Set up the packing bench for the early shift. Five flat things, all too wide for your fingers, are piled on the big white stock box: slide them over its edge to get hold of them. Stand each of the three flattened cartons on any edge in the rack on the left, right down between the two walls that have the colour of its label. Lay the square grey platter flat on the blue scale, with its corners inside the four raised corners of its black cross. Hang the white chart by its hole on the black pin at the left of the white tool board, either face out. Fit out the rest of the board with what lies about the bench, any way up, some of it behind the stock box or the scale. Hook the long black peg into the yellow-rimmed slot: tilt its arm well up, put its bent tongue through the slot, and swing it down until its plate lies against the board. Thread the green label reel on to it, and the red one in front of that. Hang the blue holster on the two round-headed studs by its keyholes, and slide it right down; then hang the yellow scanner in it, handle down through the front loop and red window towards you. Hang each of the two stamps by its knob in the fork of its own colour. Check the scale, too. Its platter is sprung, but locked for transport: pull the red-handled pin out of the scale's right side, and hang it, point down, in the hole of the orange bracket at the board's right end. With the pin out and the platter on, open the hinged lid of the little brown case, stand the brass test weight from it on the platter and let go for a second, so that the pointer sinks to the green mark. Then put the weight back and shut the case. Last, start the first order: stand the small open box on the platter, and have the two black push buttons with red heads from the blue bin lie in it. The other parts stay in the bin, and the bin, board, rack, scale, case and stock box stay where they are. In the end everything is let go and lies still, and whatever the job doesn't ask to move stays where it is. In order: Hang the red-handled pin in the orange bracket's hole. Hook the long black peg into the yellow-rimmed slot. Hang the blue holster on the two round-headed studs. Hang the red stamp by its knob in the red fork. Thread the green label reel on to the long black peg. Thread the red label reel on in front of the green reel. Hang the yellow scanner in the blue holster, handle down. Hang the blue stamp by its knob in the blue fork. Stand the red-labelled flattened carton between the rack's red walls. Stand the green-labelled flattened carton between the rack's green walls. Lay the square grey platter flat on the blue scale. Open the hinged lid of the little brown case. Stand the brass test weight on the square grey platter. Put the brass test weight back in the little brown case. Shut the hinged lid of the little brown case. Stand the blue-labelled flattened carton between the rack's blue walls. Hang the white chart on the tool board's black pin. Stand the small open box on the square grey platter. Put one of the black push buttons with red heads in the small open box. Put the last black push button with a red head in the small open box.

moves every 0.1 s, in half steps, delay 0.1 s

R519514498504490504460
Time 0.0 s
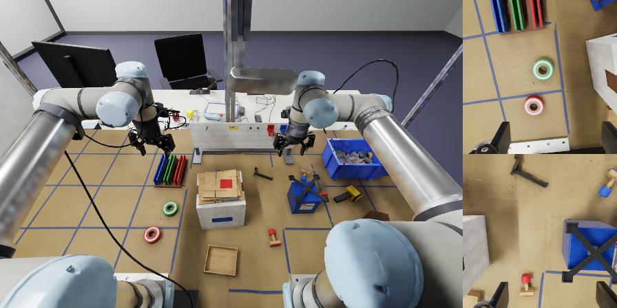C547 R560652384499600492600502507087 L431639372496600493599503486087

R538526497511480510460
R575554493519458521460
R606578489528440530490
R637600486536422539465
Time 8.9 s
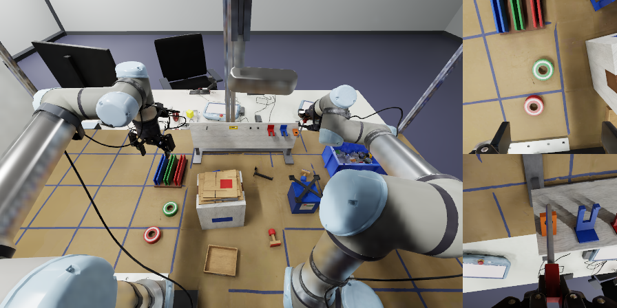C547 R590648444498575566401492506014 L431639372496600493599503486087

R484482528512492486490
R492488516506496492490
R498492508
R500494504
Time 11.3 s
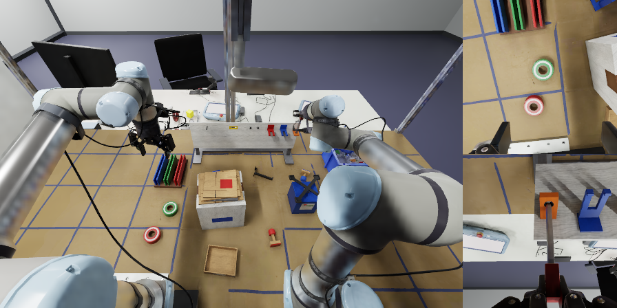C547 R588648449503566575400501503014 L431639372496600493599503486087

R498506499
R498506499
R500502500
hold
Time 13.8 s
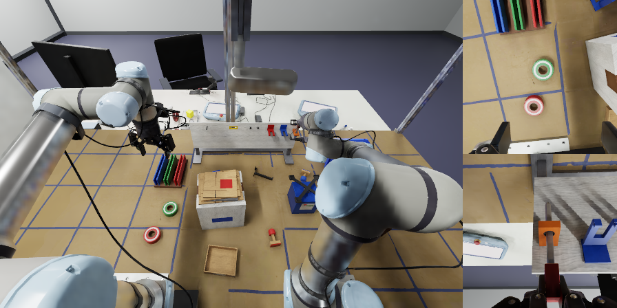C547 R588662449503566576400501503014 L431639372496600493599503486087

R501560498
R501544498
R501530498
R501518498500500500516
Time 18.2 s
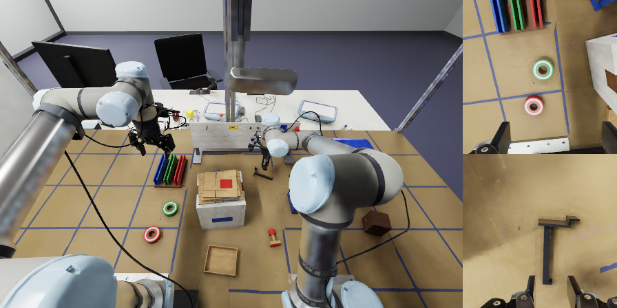C547 R547710418505600500534499594035 L431639372496600493599503486087

hold
hold
hold
hold
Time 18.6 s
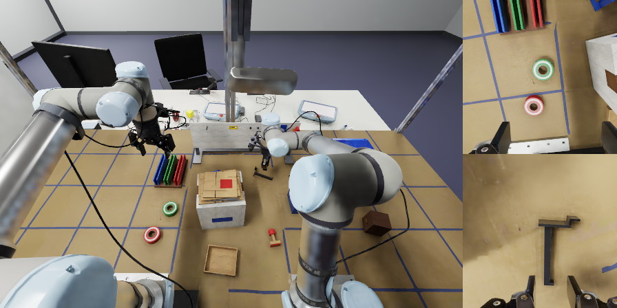C547 R547710418504600499535500594035 L431639372496600493599503486087

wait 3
R504496496496500482500
R512494490491502464500
R516490486484504447500
R521486481482506435500
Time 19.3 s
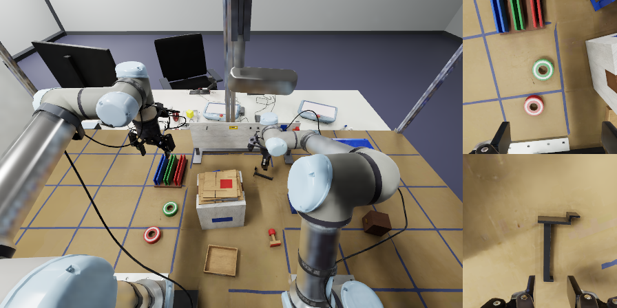C547 R548710417510599497536499593035 L431639372496600493599503486087

R516488486484504447500
R510490489490502461500
R505492494496502478500
R502496496498500490500
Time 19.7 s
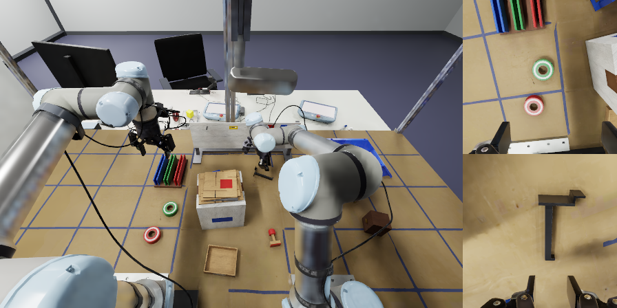C547 R550709415531595490537497593035 L431639372496600493599503486087

hold
hold
hold
hold
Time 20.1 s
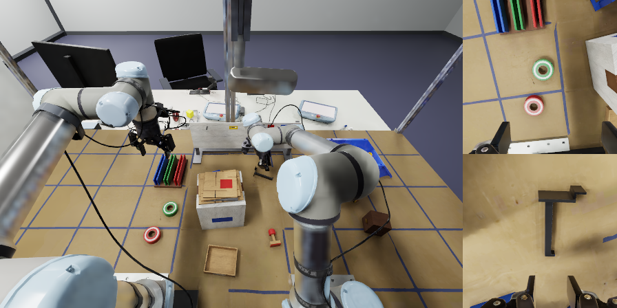C547 R551709415535593490537496593035 L431639372496600493599503486087

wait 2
R482514509505500516500
R465526516512500533500
R451550522519498547500
R441568528522498558500
R450580524519498550500
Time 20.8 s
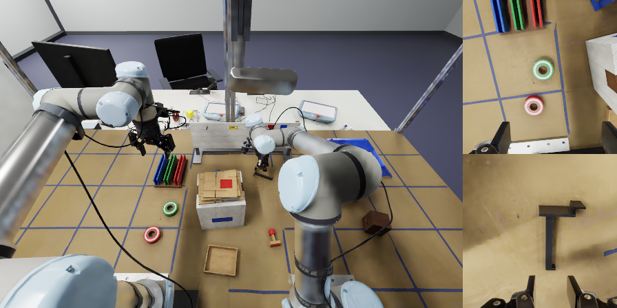C547 R547712417524597493537497593035 L431639372496600493599503486087

R463588520514498539500
R478584512508498524500
R491584504504498513500
R499572502502500505500
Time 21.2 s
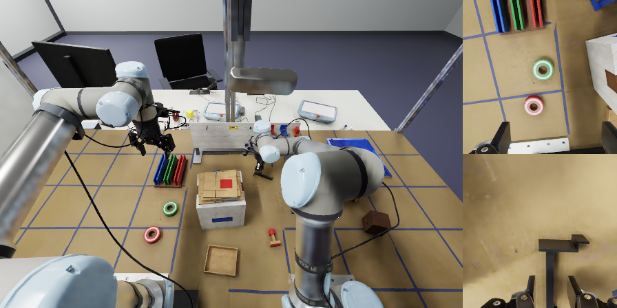C547 R542722419507600500537497593035 L431639372496600493599503486087

R502562501
R503544499
R503528499
R503516499500500500464
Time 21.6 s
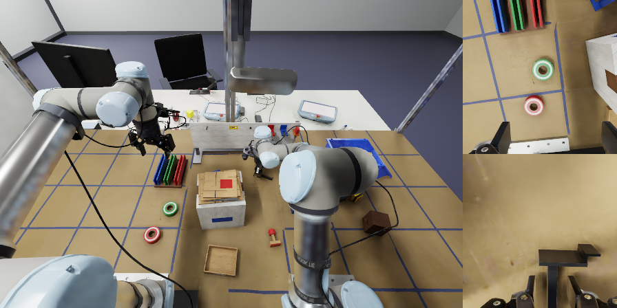C547 R541729420505600501537497593035 L431639372496600493599503486087

R503508499500500500464
R503506499500500500464
R503504499
R503502499499500502477
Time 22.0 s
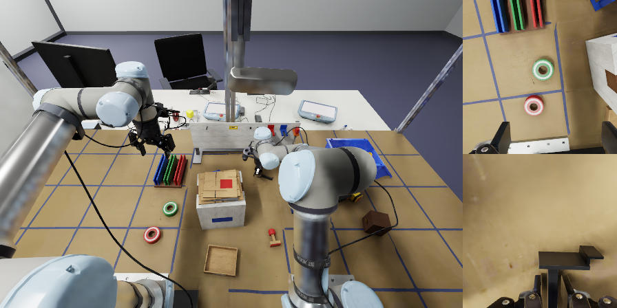C547 R542731420505600501537497593016 L431639372496600493599503486087

R503502499499500502490
R501502498499500502490
R501502498500500500490
hold
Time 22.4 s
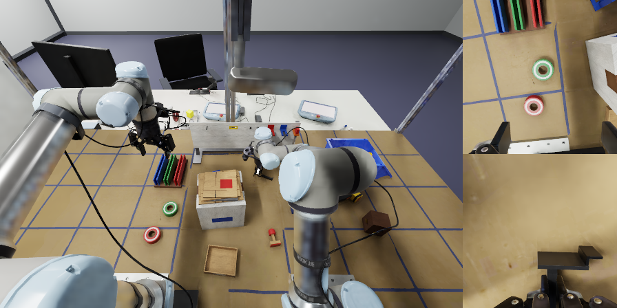C547 R542731420505600501537497593010 L431639372496600493599503486087

hold
hold
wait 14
R500478496 L521498506507498499460
R500454496 L545498514514498498460
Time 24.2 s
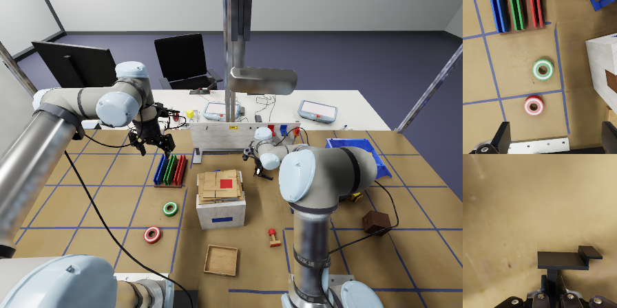C547 R542731420505600502537497593010 L431639372496600493599503486087

R499412497499502502490 L592494526531496496460
R495372502501504503490 L631492537545494496490
R484340505503518508490 L669490547557492493460
R470320505505532512490 L695488554564492492470
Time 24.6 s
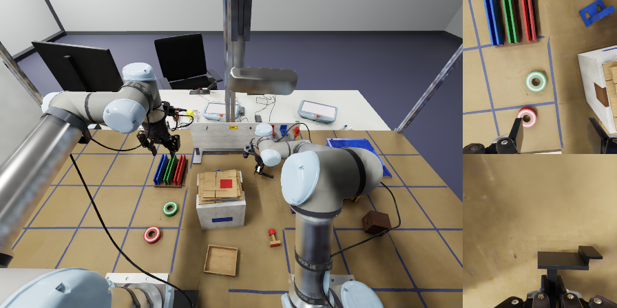C547 R542723419504600501538498593010 L441639375497600504599504488057

R451306513501552516490 L711486557570490490485
R431296521495570518490 L720484557572490490488
R414292528486586515490 L724482557575490489491
R399290532477596511490 L726482558575490489500
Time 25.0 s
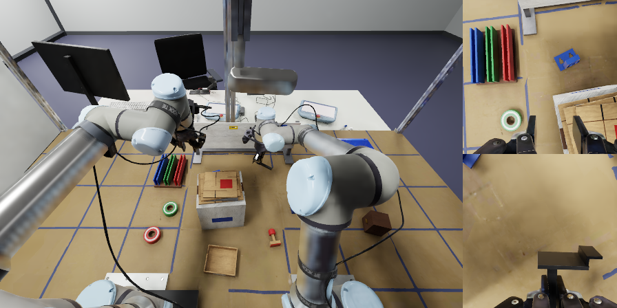C547 R537701421499600500555500584010 L465638382499595532600504493036

R390290527474602503490 L714484555572490490500
R382296521472606497490 L704484549568492490500
R379298504482606491490 L664488538555492492500
R378300490491604487490 L629490529544494493500
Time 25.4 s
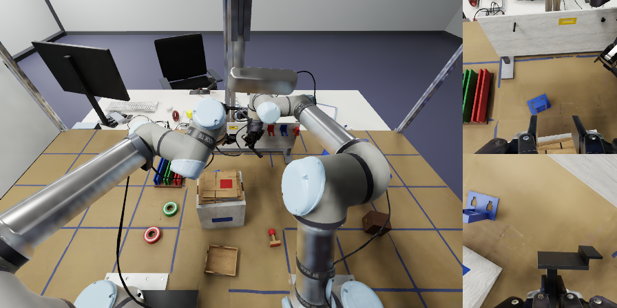C547 R524676425494599492584509554010 L490636389500581559600502497035

R386314474505594487490 L585494518527496496500
R396330463514584485490 L551496510517498497500
R417364465518566487490 L527498505508498497500
R438394468519550489490 L514498503
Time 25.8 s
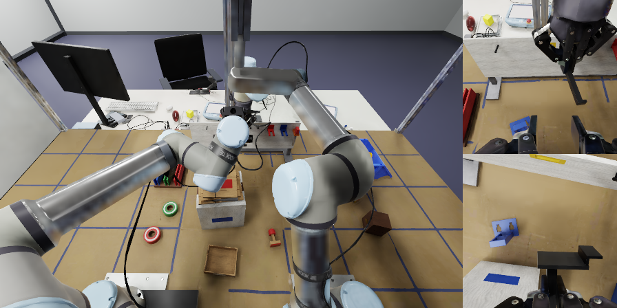C547 R511655423497600493599504516010 L503635392501572570600500499035

R460426477514532494490 L506498501
R476452486511518496490 L504498502
R487472491505510498490
R492482494
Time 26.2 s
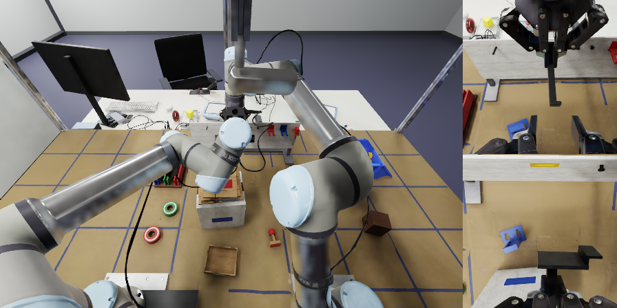C547 R505645421500600499600500500010 L504635392501571571600499500035

R495486497
R497490496
R497492496
R498494499
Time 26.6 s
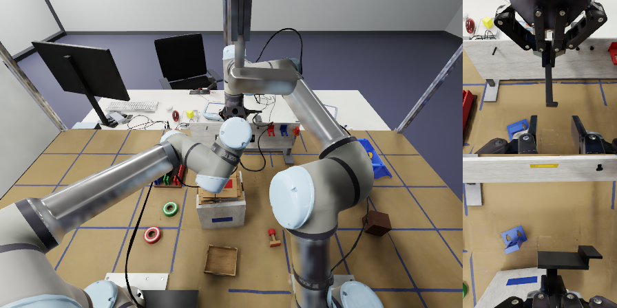C547 R504644420500600500600500499010 L504635392501571571600499500035

hold
hold
hold
hold
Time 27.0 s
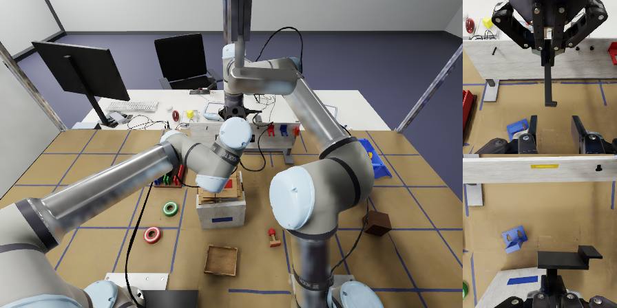C547 R504643420500600500600500498010 L504635392501571571600499500035

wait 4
L498504517
L498506535497500501500
L497514559
L498522580496500500500
L498534584
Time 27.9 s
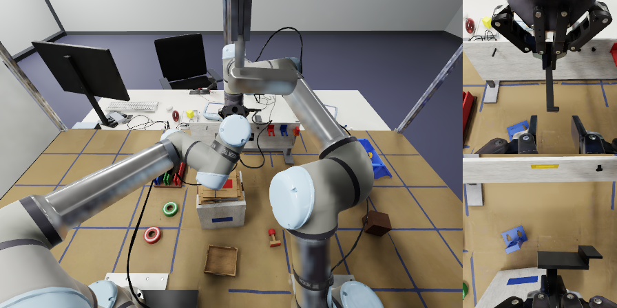C547 R504643420500600500600500499010 L504636396501571570600499500035

L498544584
L500546572
L501546561
L501540547
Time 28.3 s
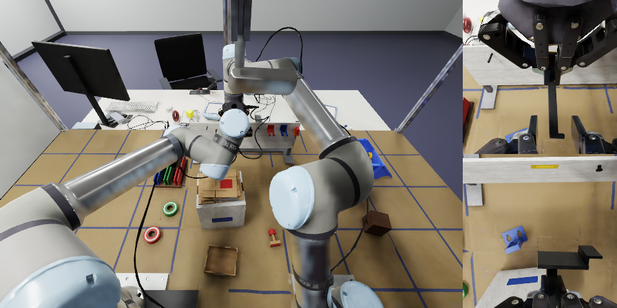C547 R504643420500600500600500499010 L503640405501572569600499500035

L501534538
L500524527
L500516518
L502508510500500500464
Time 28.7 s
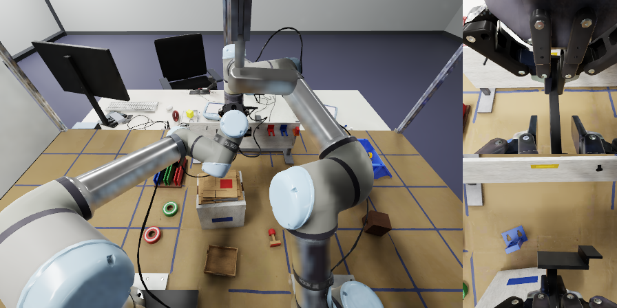C547 R504644420500600500600500499010 L503644410501573569600499500035

L502504505500500500464
L503502504500500500464
hold
L500500500500500500472
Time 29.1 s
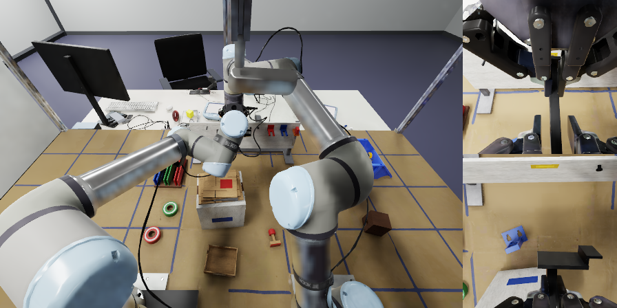C547 R504644420500600500600500499010 L503645411501573569600499500020

L501498498500500500487
L501498498500500500490
L501498498500500500490
L501498498500500500490
L501498498
L500498500
L500498500
L500498500
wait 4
R500500500500500500516
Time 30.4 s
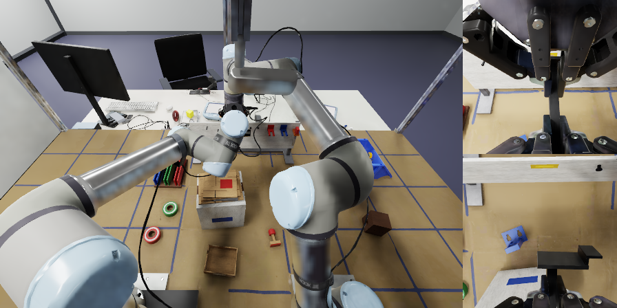C547 R504643420500600500600500499010 L503645411500573569600499500010

R500500500500500500516
R500500500500500500516
R500500500500500500516
R500500500500500500509
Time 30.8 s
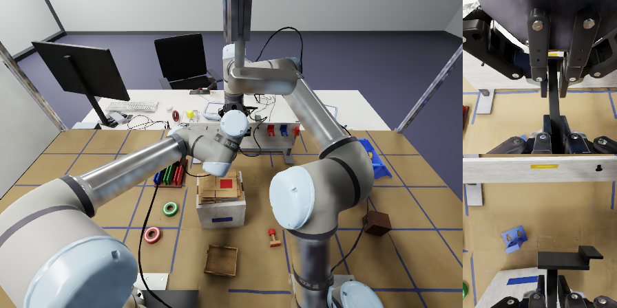C547 R504643420500600500600500499021 L503645411501573569600499500010

hold
hold
L498504499
hold
hold
L498504499
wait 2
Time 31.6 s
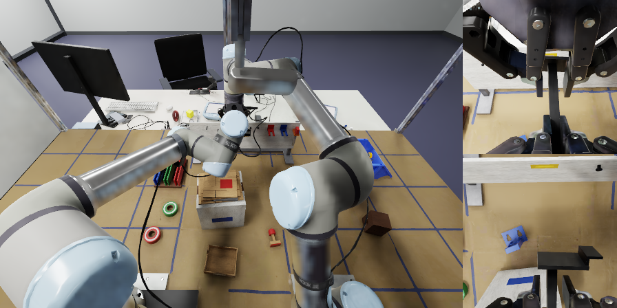C547 R504643420500600500600500499025 L503645411501573569600499500010

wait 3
R500478500
R500456500
R500418500 L495514488498490468490
R500388500 L488528478498480434490
R500404500 L485544472489466394490
